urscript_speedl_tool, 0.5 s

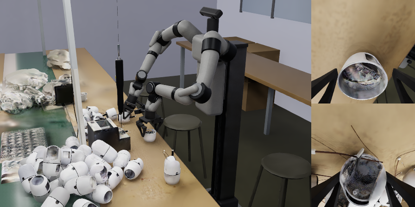R -178 817 2018, -38 91 -19, -1 -21 -98, 67. L -32 813 1782, -4 100 7, 75 -1 66, 89. Camera 857, 0 34 94, 100 0 0

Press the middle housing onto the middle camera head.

speedl(in_tool([0.021, 0.046, -0.034, 0.00, 0.00, 0.00]), a=5) # right
rq_move(86) # right
speedl(in_tool([0.002, 0.002, 0.002, 0.01, 0.25, -0.01]), a=5) # left
rq_move(0) # left
